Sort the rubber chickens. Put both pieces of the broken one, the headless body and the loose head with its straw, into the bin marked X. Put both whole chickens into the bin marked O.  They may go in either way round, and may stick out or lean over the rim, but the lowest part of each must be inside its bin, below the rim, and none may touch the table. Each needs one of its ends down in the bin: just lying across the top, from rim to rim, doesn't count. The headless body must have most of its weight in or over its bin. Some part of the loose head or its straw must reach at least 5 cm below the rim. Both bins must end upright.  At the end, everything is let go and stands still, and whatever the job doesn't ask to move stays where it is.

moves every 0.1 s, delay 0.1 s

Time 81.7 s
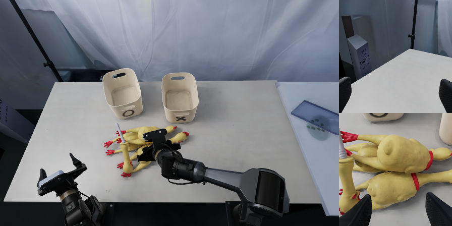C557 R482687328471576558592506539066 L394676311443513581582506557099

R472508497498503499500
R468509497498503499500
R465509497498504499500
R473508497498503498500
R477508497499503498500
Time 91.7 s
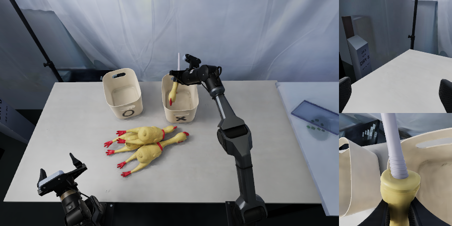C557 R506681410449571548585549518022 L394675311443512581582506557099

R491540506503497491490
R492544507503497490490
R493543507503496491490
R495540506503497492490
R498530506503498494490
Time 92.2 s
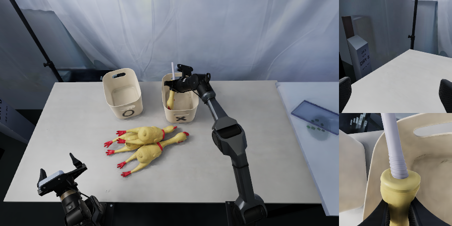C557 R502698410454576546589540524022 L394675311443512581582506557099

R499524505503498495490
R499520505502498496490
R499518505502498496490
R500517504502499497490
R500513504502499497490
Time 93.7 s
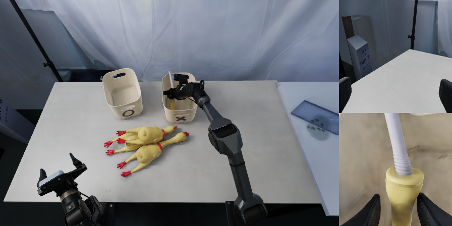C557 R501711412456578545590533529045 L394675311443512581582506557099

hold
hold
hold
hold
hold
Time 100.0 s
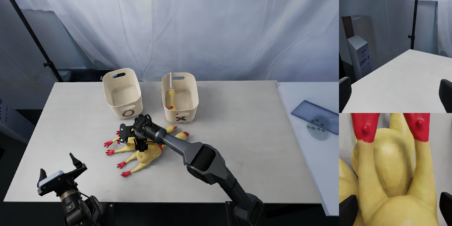C557 R463710357481594530487468594099 L394675311443512581582506557099

R495501502500501503460
R496499501500501503460
R496500501499501503460
R496499501500500503460
R496499501500500503460
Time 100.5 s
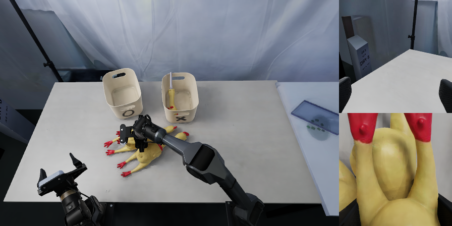C557 R463711357481594530487468594078 L394675311443512581582506557099

R496500501500501502460
R497493500 L507503507496506501500
R498486499 L515507514492511501500
R498474498 L522510519488517501493
R499464497499499500490 L525512521486519501493
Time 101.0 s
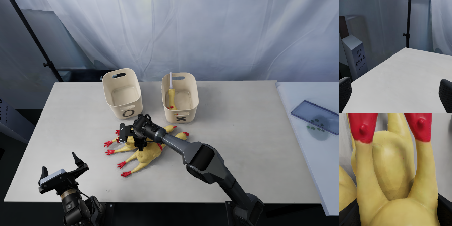C557 R462709358479593530489467594078 L397676313449515585586509550097

R503458500500500501490 L527512521485520501493
R507455503502501503490 L528512521486520502500
R514456510503505505490 L529512520486520502495
R518453515504507507490 L530513519486520502500
R521454519503509508490 L532513518485520502494
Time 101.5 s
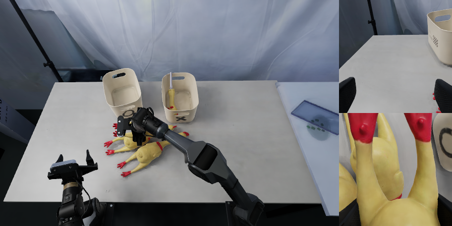C557 R464694360476592532493465593078 L409681321476533591597518518087

R523457521502511509490 L532513518485520502500
R525462523502513508490 L534513517485520502494
R526464523502514508490 L535513516486520503500
R527466524502514508490 L536514516486520503495
R528467524501514508490 L537514515486520502500
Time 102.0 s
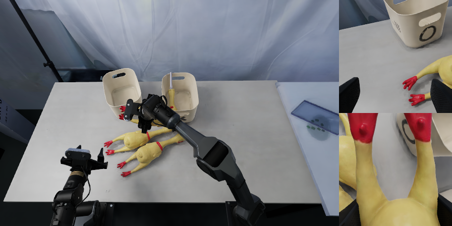C557 R473683370473588539513463592078 L423685327500551586597522486078

R528469524501514508490 L539514515485520502495
R528470524501514508490 L541515514485520503500
R527472523501513508490 L543515513485520503494
R527473522501513508490 L543516512486519503500
R520478514501509506490 L531512508490513502500
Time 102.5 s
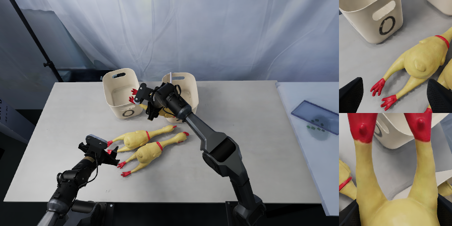C557 R483676380472585544531465588078 L437689332519566573589521459070

R519479514502509506490 L531512507490513503500
R520479516502510506490 L535514508489514503500
R517480514502509506490 L531513506490513503500
R519480516502509506490 L533513506490513503493
R520482518502509507490 L536515506489514503493
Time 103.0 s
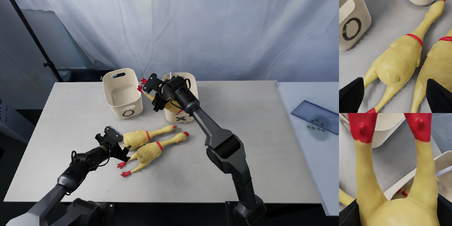C557 R492673387473583548546467582078 L450694336529577557577516439066

R517483516502508506490 L533513505490513503500
R518485518501509506490 L534515504490513503500
R518486519501510506490 L537516504489514504500
R517491517501509506490 L535515504490513503500
R519494517500509505490 L536516504490514503500
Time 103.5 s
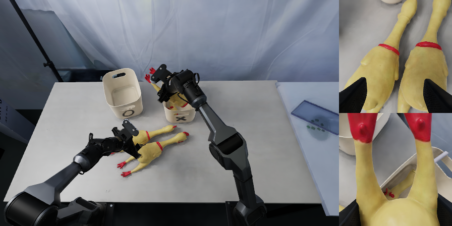C557 R499669394473580553558470575078 L464698339534585541564510424063

R518495517500509505490 L536517503490514503500
R517494518500509505490 L535516502490514503500
R512494511500506504490 L523512499493509503500
R510494508500505503490 L519511498494508502500
R509495506500504503490 L518511497494507502500
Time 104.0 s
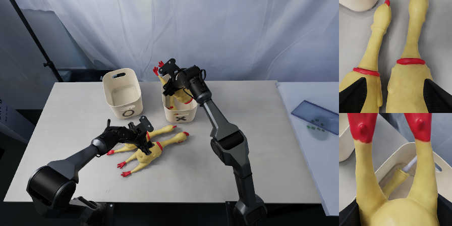C557 R505669400474579555567474569078 L475702342537589527552504415063

R508496506500504503490 L518510498494507502500
R508496506500504503490 L516509497495507502500
R506496506501503502490 L513508497495506502500
R505494506501503502490 L511508496496505501500
R505493505501503502490 L510507496496505501500
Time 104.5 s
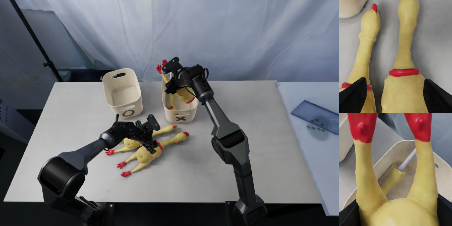C557 R507670402475579555570476567078 L480704343537591520546501411063

R505493505501503502490 L510507496496505501500
R506494503501503502490 L510507496496504501500
R505495502 L508506496496503501500
R503496501 L506505495497503501500
R502494500 L504504495498502501500
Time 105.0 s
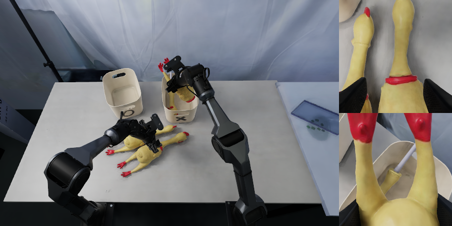C557 R509670404475579556573477565078 L483706343537592516543499410063

R501494500 L502503494
R501494500 L502503495
R501493500 L501504495
R501494500 L501503495
R501494500 L501503496
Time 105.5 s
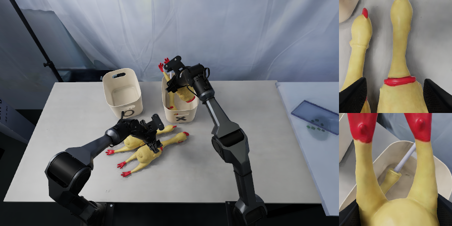C557 R509670404475579556573477564078 L483706343537592516542499409063

R501494500 L500503497
R501495500 L500502498
R500496500
R500497500
R500498499
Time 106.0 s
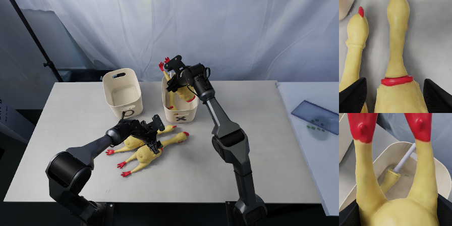C557 R509669404475578557573477564078 L484706342536592515541498409063

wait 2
R500502500
R500503500
R500503500
R500503500
hold
